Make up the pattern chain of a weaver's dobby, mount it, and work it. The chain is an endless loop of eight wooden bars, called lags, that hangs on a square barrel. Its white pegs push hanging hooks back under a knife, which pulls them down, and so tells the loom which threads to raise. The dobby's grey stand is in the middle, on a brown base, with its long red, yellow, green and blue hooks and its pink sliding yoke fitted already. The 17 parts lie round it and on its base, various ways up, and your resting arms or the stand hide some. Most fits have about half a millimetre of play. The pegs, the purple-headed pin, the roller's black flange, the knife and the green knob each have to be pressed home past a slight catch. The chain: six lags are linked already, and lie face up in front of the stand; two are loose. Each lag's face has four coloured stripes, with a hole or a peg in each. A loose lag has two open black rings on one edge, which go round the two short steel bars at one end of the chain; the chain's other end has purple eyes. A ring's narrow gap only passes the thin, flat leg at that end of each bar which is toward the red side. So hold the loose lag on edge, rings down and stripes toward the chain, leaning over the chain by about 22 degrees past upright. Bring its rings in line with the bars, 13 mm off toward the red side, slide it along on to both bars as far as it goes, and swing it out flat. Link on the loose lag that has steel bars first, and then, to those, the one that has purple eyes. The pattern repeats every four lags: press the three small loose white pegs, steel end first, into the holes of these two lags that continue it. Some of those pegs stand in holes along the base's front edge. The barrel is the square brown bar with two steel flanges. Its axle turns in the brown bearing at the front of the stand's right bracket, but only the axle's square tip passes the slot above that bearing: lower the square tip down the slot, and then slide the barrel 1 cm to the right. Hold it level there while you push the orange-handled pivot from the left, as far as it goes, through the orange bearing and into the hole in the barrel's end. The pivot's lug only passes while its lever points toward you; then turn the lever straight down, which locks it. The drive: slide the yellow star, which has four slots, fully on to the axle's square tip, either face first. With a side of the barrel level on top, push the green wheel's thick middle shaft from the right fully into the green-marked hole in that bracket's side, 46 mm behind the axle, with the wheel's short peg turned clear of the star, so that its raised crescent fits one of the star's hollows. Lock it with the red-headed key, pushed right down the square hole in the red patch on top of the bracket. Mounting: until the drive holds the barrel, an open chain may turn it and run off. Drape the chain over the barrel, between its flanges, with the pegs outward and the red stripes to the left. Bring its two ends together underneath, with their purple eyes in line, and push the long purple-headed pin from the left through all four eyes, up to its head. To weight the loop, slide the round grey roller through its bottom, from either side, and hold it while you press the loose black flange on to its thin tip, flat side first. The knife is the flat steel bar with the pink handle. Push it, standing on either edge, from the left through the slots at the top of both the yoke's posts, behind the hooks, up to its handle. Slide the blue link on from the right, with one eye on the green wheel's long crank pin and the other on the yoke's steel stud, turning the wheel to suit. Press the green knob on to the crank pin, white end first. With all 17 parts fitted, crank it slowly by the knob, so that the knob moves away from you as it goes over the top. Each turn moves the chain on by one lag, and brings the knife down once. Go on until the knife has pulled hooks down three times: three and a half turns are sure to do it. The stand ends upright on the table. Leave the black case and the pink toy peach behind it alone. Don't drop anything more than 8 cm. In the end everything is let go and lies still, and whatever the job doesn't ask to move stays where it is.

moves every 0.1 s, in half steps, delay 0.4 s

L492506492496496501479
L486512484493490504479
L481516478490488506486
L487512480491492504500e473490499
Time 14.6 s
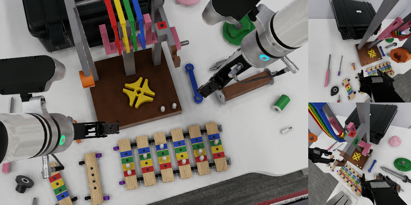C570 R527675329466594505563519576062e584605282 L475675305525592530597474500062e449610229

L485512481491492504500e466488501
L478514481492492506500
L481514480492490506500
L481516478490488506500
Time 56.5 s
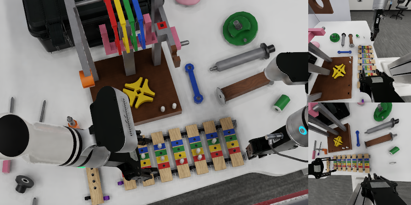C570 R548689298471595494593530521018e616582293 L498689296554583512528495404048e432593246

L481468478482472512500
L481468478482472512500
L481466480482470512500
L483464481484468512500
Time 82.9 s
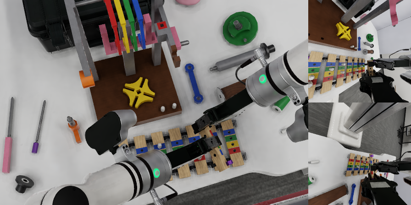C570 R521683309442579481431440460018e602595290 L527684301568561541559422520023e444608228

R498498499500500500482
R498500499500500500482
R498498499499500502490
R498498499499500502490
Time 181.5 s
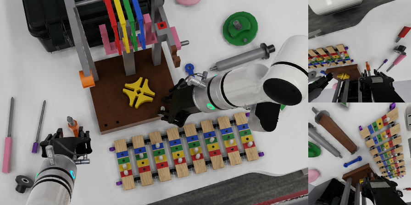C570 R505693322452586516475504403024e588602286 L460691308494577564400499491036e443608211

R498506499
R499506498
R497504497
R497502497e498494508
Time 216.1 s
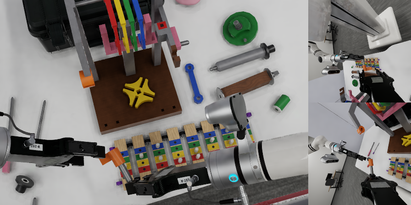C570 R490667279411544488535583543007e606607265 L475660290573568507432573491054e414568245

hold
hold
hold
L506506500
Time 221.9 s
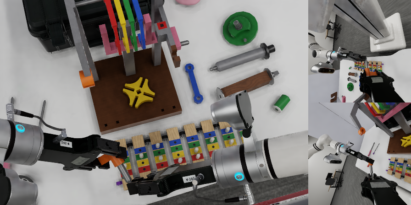C570 R492665279411544488535583544016e608606265 L484667290572569503433571478043e419575248

R510496501
R512498501
R510496501
R508496500
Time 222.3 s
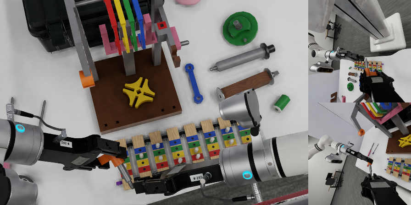C570 R494664279411544488535583544016e610605264 L484667290572569503433571478043e419575248

R508498500
R508498500
R508496500
R506496500
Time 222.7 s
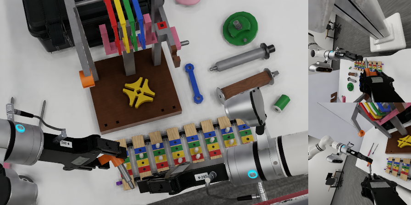C570 R496664279411544488535583544016e611605264 L484667290572569503433571478043e419575248

R506498500
R506498500
R508498500
R508498500
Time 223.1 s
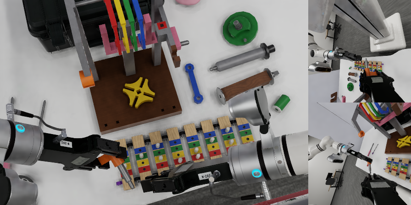C570 R497663280411544488535583544016e612604264 L484667290572569503433571478043e419575248

R508498500
R506496500
R506496500
R506498502
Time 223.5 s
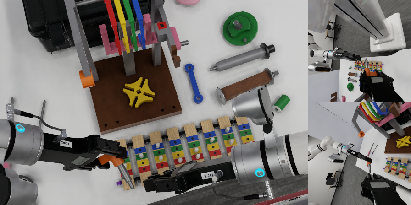C570 R498663280411544488535583544016e613604264 L484667290572569503433571478043e419575248

hold
hold
hold
hold
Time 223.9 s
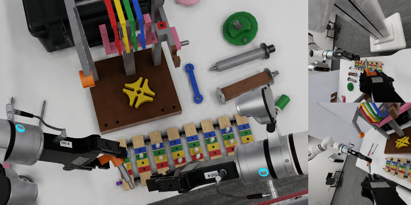C570 R499662280411544488535583544016e614603264 L484667290572569503433571478043e419575248

Le501524482
Le506548464
Le513560460
L501500496e522560465
L501500496e530560469
L503500497e538558475
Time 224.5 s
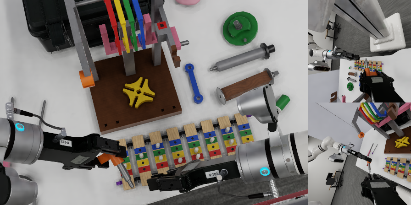C570 R500662280411544488535583544016e614603264 L484667291572569503433571477043e420578246

L505500497e546556484
L505500497e553552490
L503500497e557548497
Le561542505
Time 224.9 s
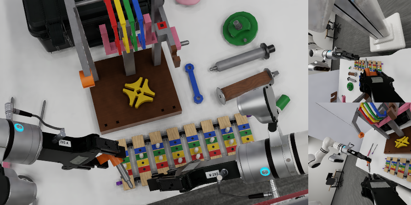C570 R500662280411544488535583544016e614603264 L484667291572569503433571478043e424590239

L504500499e554530509
L504500499
hold
hold
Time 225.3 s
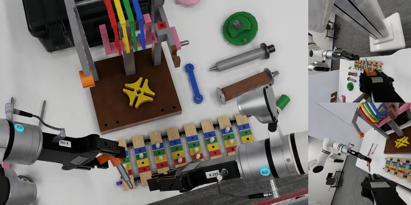C570 R500662280411544488535583544016e614603264 L483667291572569503433571478043e434600238

hold
R506504508495504496528 L498496501496494501490
R514508516490508493528 L490492506492488500490
R519510522491510489519 L488490507492486500490
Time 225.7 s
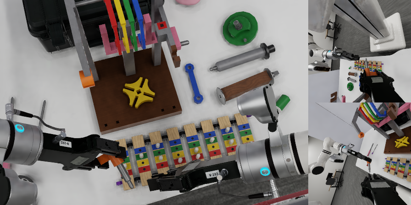C570 R500662280411544488535583544016e614603264 L484667291572569503433571478043e440603239

R513506514496506493500 L488494505493490502490
R513506514496506493500 L488494505493490502490
R514508516490510491500 L486492506491486502490
R518510524491510489500 L483492508491484502490
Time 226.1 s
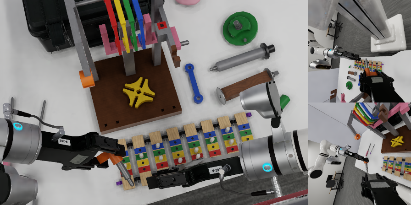C570 R502663282412546489540584537042e615602265 L483666291572569504434570471043e440603239

R519510522491510489500 L484492506491484502490
R510504515495506495500 L489494503493490502490
R511504513495504495500 L488494505493492502490
R514506518490508491500 L486492506491488502490
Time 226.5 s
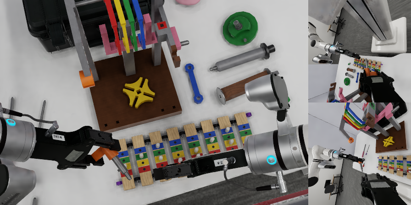C570 R505665285415551492547583529043e618600267 L481664292571570506437567461043e439603238

R519510522491510489500 L483490508491484502490
R517508521493510490500 L483492508491484502490
R511506513495506495500 L488496505493490502490
R510504515495504495500 L488494505493490502490
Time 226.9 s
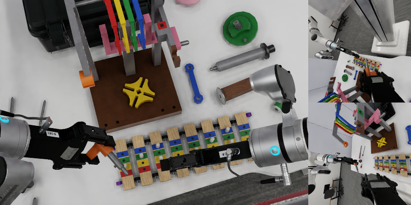C570 R508667289417556494554582520043e619597271 L479663293570571508440564452043e439603238

R514508518490510491500 L486492506491488502490
R517510521491510489500 L483490508491486502490
R517508521493508490500e500490515 L485490508491486502490
R510504515495506495500e500496506 L490494506495490503490
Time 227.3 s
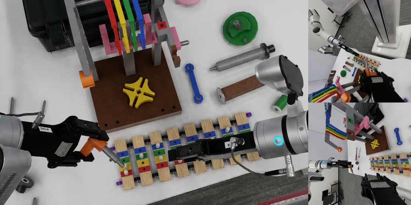C570 R511668292420560495559580511043e620594275 L477662294569572510445560442043e438602237

R511504513495506495500 L488494505493490502490
R514508516492510492500 L486492504491488502490
R516508523493512490500 L483490508491486502490
R516508523492512492500 L485490508491484502490
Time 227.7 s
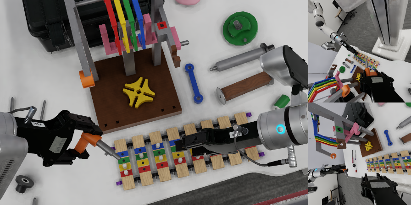C570 R515670296424565497565576501043e620592278 L475660296567573512450556434043e437602238

R510504515497506495500 L490494506493490502490
R513506514495508495500 L488494505493492502490
R514506518494510492500 L486492506491488502490
R517508521493512490500 L483492508491484502490
